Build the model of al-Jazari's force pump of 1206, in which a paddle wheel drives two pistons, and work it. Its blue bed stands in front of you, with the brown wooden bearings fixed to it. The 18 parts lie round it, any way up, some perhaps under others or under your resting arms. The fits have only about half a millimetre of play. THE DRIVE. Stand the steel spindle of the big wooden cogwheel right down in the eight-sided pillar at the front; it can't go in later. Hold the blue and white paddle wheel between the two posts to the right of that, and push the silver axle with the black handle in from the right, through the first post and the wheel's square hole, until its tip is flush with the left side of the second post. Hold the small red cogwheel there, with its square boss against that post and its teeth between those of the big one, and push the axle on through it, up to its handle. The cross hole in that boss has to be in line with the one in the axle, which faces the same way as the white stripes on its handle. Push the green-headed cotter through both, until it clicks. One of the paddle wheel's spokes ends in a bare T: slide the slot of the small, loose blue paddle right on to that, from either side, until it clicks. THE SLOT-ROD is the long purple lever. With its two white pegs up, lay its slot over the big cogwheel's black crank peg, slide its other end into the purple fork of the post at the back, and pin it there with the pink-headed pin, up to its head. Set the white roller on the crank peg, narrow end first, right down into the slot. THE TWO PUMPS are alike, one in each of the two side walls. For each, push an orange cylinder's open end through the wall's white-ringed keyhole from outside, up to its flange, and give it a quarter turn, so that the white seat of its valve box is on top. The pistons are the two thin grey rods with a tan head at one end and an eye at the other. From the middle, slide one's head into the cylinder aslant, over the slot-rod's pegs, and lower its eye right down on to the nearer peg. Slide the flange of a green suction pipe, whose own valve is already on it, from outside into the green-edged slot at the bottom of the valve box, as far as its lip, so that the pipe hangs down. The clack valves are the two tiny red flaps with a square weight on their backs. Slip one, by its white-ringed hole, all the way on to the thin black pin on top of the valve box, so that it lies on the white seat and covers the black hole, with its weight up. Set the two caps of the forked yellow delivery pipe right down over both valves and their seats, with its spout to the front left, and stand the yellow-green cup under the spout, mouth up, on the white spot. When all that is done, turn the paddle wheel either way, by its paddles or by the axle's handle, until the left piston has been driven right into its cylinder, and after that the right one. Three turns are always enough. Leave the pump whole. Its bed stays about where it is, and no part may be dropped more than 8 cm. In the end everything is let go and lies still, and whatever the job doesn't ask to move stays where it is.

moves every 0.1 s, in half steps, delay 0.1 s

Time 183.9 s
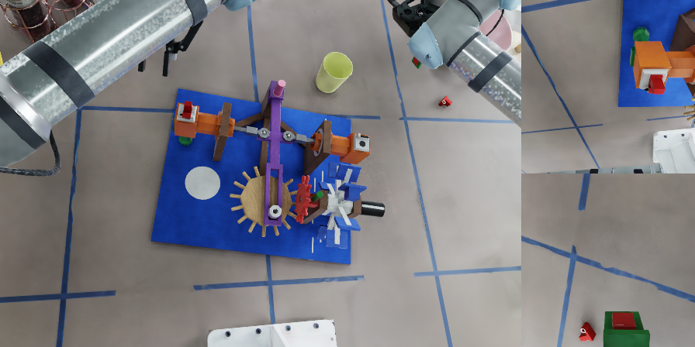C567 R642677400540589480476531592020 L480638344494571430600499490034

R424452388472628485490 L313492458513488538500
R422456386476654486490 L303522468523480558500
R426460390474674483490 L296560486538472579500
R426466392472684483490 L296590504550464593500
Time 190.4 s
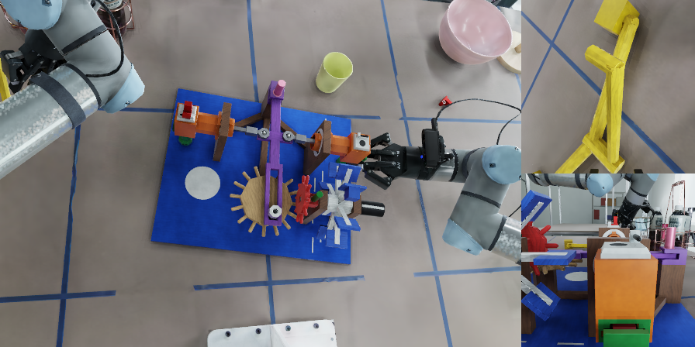C567 R591694338403524509509499600020 L421685357448579469558560555034

R486500502
R492500502
R496500500
hold
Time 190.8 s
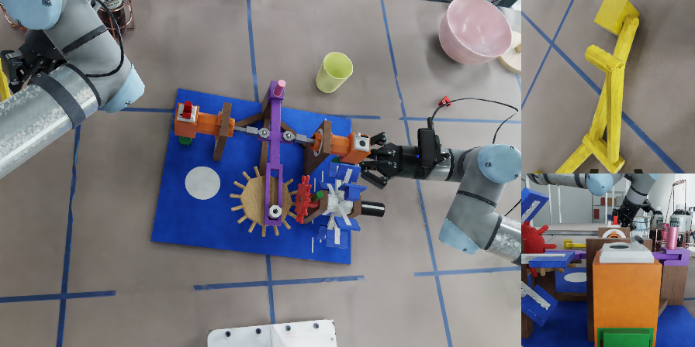C567 R589694338404525509509499600020 L421685357448579469558560555034

hold
R498498500500500498520
R498498500500500498520
R498498500500500498520
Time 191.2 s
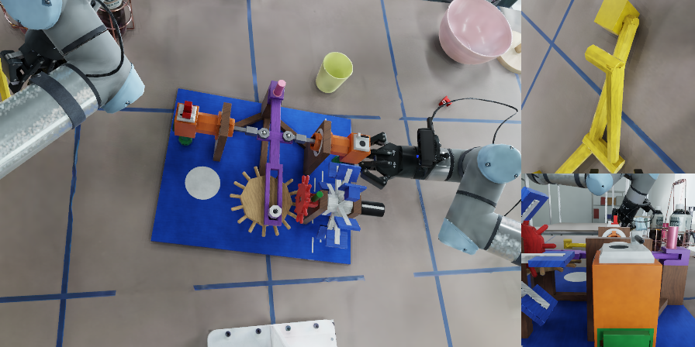C567 R589694338404525509509499600020 L421685357448579469558560555034

R498498500500500500520
R510496498500500500513
R522494498
R546488495
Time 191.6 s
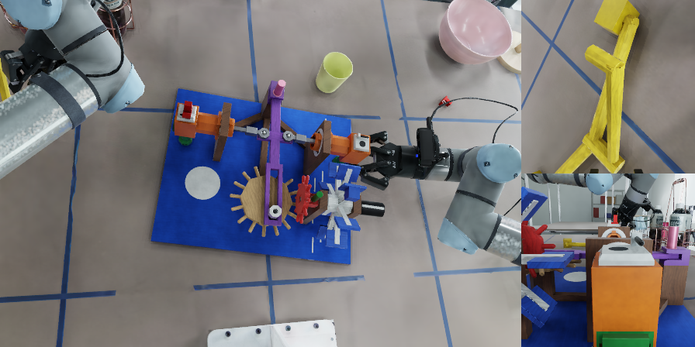C567 R588694338404525509509499600040 L421685357448579469558560555034

R566482495
R578476496490500502500
R582470496480502502500
R596442502456502507500
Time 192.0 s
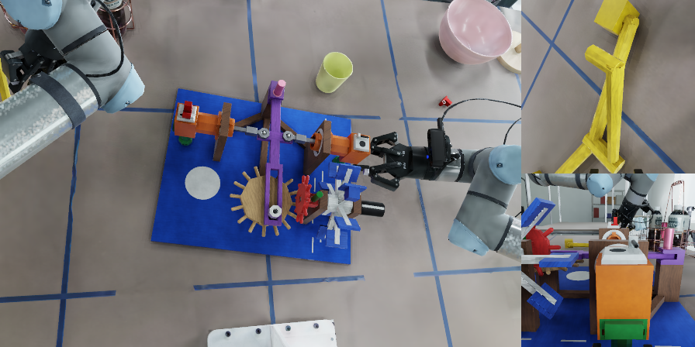C567 R595693338404525509509500600040 L421685357448579469558560555034

R608416508436502511500
R620384520422500516500
R625360529414498520500
R629346539412494520500
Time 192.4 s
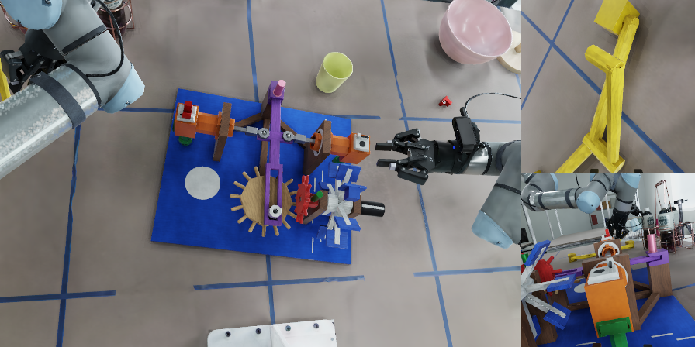C567 R607683339403523504509523597040 L421685357448579469558560555034

R631338547414490520500
R635338557416486518500
R639342565418484514500
R647356575418478508500
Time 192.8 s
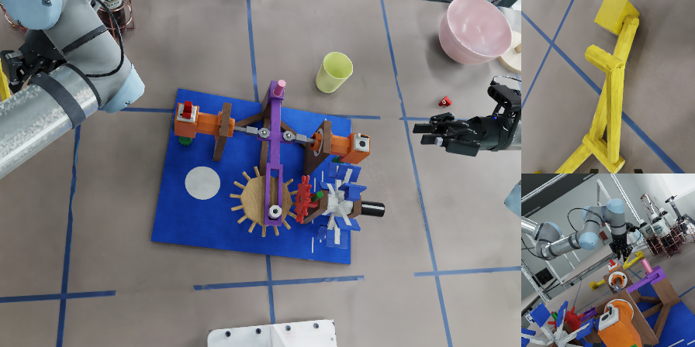C567 R624662345401512492501561579040 L421685357448579469558560555034

R652366583418474502500
R658394591422470486500
R664418599426464475500
R666460603451466447500
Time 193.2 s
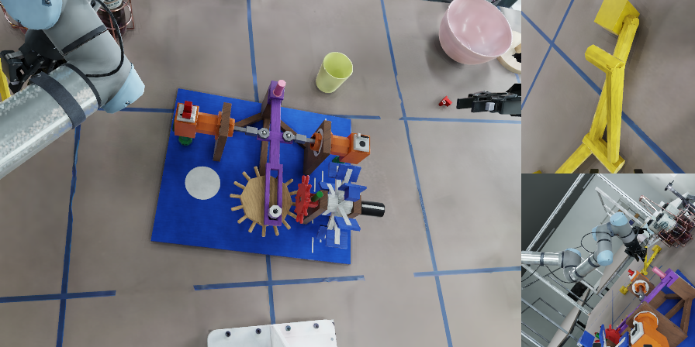C567 R639648354402506480494581558040 L421685357448579469558560555034

R664496605475468425500
R660544607512476396500
R654582609543484375500
R638620605567494367500
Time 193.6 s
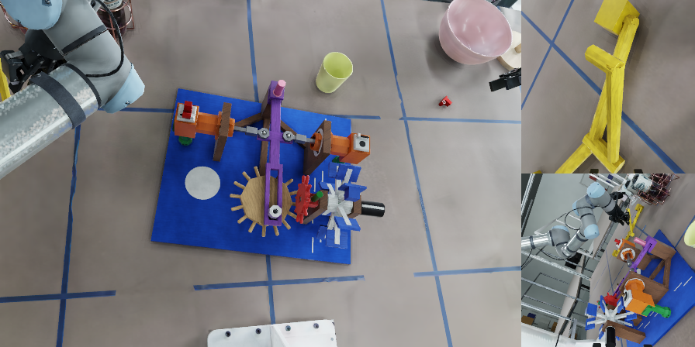C567 R657646365411529464509588546040 L421685357448579469558560555034

R606602588560500395500
R596618588572504397500
R576628584576510408500
R568646577580512410500
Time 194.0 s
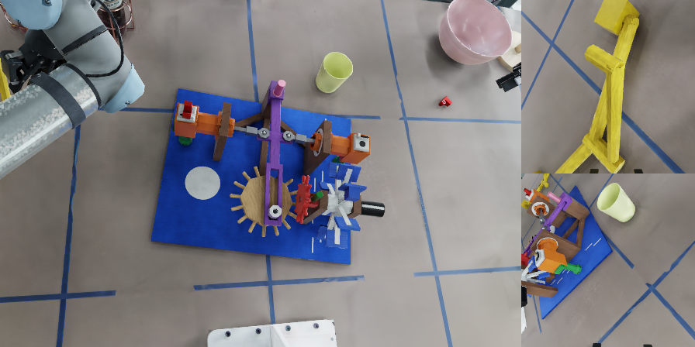C567 R671660375439575474545560566040 L421685357448579469558560555034

R551646561572514423500
R535634553563514435500
R519602538549512453500
R509578526537510467500
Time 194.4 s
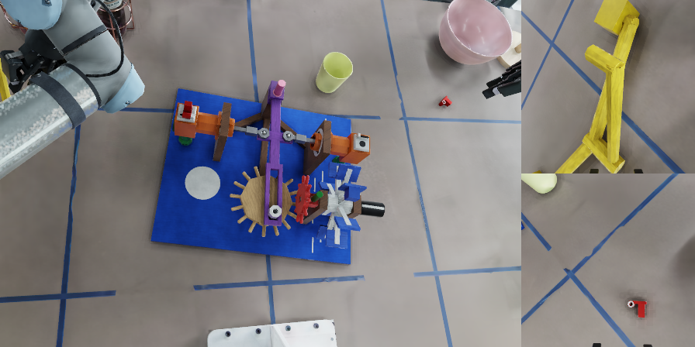C567 R678678383468595503562519576040 L421685357448579469558560555034

R504548514522508480500
R502530508512504488500
R500516502506502494500
R500508500
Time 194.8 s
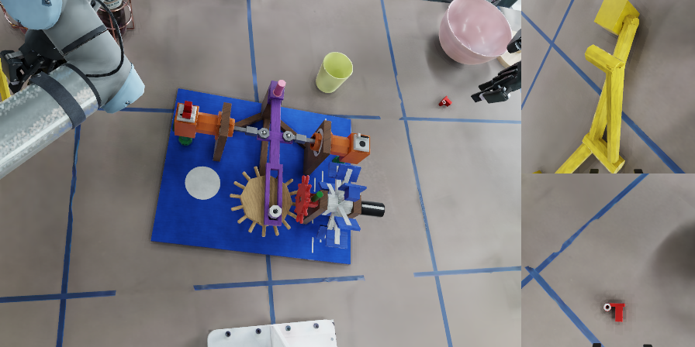C567 R679685385479597515566503575040 L421685357448579469558560555034

R500504500
hold
hold
hold
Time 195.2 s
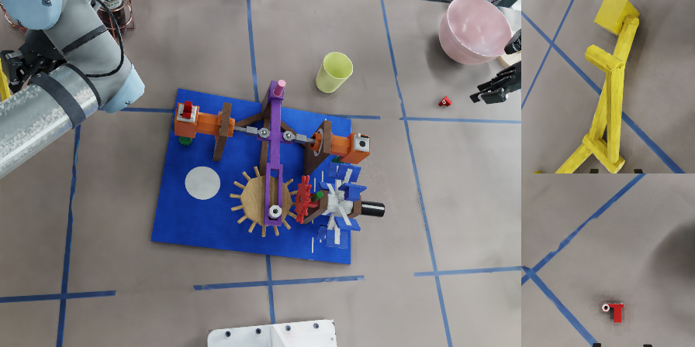C567 R679686385480597516566502575040 L421685357448579469558560555034

hold
R498514502500500500490
R496526504500502500490
R490552508498502500490
R484574514
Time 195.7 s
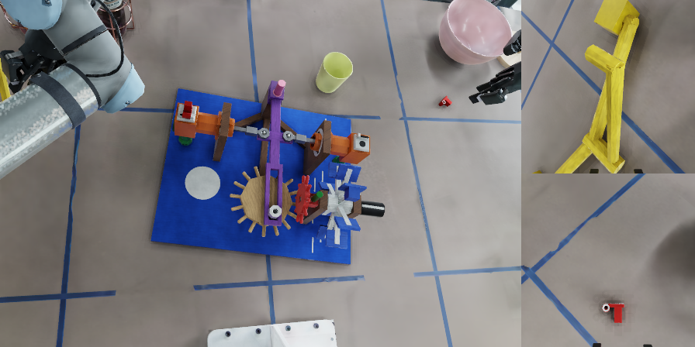C567 R678688386480597516567502575031 L421685357448579469558560555034

R482584516
R482588516
R484578514
R486570512
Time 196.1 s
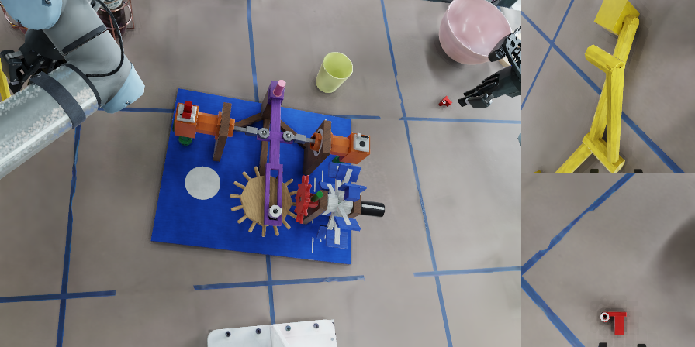C567 R676698387480597515567502574030 L421685357448579469558560555034

R488554508
R490542508
R494528506
R496518504
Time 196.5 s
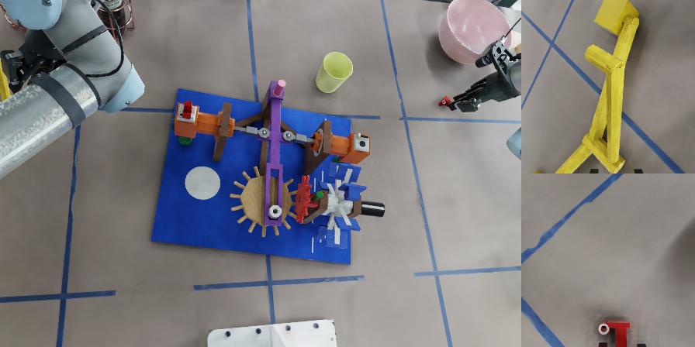C567 R675704388480597515567503574030 L421685357448579469558560555034

R498510502
R498506502
hold
hold
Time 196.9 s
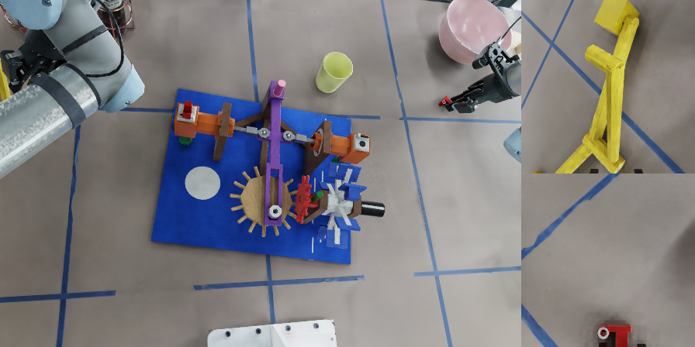C567 R675705388480597515567503574030 L421685357448579469558560555034

hold
hold
hold
R500498500500500500470
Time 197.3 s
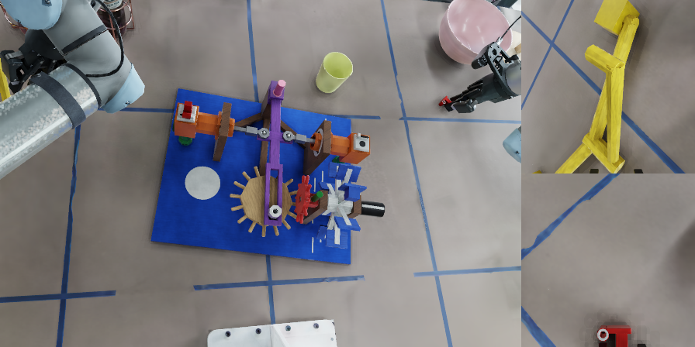C567 R675706389480597515567503574030 L421685357448579469558560555034

R500498500500500500470
R500498500500500500470
R500498500
R500498500500500500485
